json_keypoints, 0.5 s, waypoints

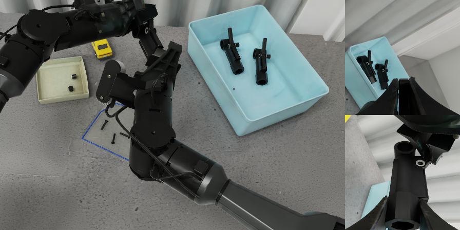R 387 -35 243, 95 -8 -30, 26 -34 90, 30. L 483 -11 270, 55 -80 -23, -34 -47 82, 9. Camera 0 -3 714, 50 -10 -86, -2 -99 11
{"right": {"points": [273.3, -25.3, 278.9, 380.8, -26.1, 220.0, 393.8, -43.3, 265.1]}, "left": {"points": [416.3, 85.5, 297.9, 477.8, -17.4, 282.2, 487.6, -3.9, 258.6]}}

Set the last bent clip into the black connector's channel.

{"right": {"points": [273.3, -25.2, 278.7, 384.6, -31.3, 233.1, 389.8, -38.2, 251.2]}, "left": {"points": [412.2, 92.0, 300.4, 471.6, -13.7, 289.6, 485.4, 5.4, 256.2]}}
